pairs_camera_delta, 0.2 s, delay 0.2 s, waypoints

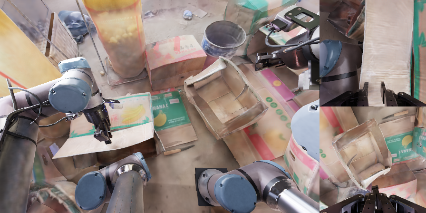R 317 -129 414, 1 -6 100, -100 -2 1, 0. L -214 134 547, 12 83 54, -16 -52 84, 28. Camera 941, -2 -43 -90

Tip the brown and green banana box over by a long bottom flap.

R: grip=-1 | L: position x=+35 y=+4 z=+20 rotation rx=-1.4 ry=+0.5 rz=-0.2 grip=-28
